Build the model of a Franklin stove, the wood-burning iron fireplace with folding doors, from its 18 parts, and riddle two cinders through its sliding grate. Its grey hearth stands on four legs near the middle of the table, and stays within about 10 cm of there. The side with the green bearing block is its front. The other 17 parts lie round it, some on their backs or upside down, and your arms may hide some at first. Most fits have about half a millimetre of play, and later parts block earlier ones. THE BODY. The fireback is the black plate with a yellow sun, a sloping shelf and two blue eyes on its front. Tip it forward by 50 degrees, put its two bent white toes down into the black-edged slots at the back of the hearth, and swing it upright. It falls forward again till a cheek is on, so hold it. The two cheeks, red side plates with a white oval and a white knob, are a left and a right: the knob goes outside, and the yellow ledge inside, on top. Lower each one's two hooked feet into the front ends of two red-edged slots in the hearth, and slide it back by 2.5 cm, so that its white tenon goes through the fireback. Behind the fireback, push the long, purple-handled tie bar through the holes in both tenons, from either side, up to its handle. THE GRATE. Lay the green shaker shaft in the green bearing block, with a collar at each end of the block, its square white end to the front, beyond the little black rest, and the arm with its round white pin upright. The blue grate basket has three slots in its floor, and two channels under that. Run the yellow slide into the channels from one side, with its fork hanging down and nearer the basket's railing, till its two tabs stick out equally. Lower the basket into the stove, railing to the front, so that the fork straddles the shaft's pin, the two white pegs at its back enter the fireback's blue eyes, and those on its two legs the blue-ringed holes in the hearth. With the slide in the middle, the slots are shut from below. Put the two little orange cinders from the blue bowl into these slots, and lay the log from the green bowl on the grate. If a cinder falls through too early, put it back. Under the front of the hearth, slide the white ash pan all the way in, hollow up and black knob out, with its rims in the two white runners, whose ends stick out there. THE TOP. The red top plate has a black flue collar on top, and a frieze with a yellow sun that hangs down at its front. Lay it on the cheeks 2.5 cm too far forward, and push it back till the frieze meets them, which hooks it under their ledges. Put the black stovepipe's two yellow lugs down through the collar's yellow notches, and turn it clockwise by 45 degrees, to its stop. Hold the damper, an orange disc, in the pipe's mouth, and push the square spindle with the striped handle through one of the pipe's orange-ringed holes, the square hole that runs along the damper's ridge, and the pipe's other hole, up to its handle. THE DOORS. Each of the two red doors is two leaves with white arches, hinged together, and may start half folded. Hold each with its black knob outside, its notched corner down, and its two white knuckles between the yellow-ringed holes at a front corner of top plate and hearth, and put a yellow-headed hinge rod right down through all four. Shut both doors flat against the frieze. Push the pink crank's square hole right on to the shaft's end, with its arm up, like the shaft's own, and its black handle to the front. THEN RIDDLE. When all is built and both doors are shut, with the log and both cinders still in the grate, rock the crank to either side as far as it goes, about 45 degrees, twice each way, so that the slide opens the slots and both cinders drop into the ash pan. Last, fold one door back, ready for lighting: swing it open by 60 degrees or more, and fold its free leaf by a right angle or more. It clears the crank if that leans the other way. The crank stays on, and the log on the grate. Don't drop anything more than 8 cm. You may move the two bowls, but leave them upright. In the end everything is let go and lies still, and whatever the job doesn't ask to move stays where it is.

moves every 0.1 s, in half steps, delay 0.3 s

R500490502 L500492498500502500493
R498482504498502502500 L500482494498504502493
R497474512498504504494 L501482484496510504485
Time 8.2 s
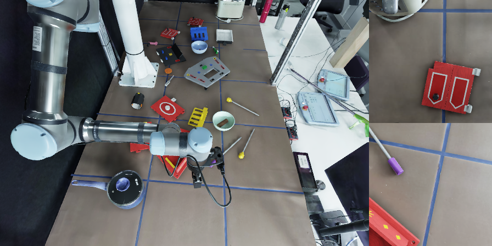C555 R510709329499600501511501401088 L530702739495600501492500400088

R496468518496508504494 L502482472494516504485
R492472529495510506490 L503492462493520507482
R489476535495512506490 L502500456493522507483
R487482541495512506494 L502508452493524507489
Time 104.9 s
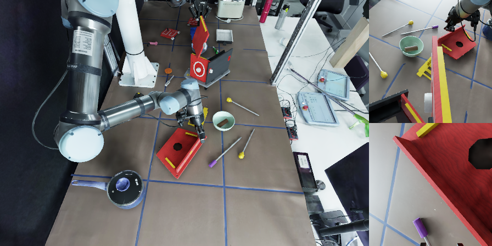C555 R523725381523590462482542589041 L520649523500583444406481473009

L519478539496494496491
L519480539496494496491
L519480541496494496491
L521480540496494496491
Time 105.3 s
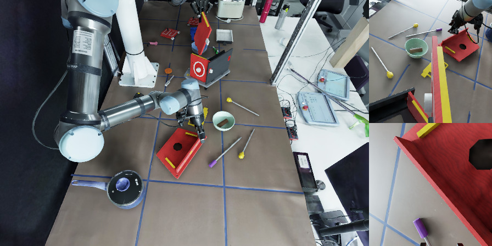C555 R523725381523590462482542589041 L523646528502582443406482471009

L521482540496496496491
L521482540496496496491
L521482540496496496491
L521482538496494496491
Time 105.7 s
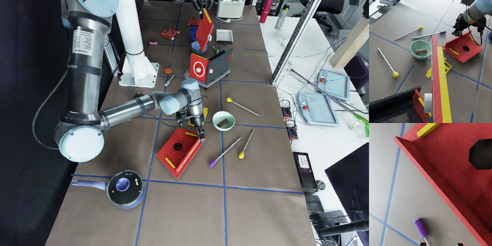C555 R523725381523590462482542589041 L525644533505581441407483469009

L521484540496494496491
L521486540496494496491
L520488543496494494491
L520488543496494494491
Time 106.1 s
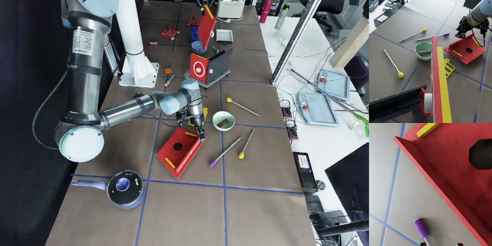C555 R523725381523590462482542589041 L528642537507580440407484467009

L520490543496496494491
L522490542496496496491
L524490542498496496491
L522490542498496496491
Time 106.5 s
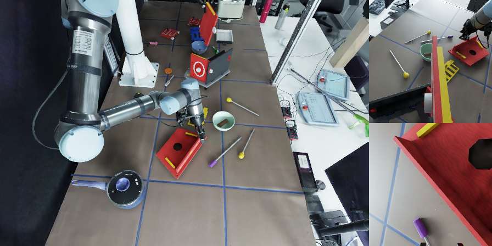C555 R523725381523590462482542589041 L530640542510579439407485465009

L522494542498494496491
L522496542498494496491
L522500542498494496491
L522500542498496496491
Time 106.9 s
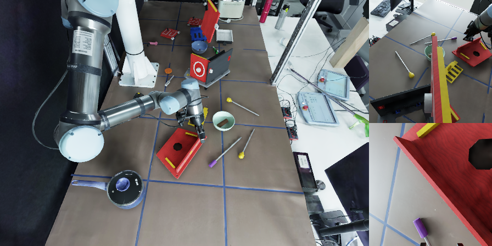C555 R523725381523590462482542589041 L533639548513578438408486464009

L522502542498496496491
L522502542498496496491
L522506542498496496491
L522510542498496496491
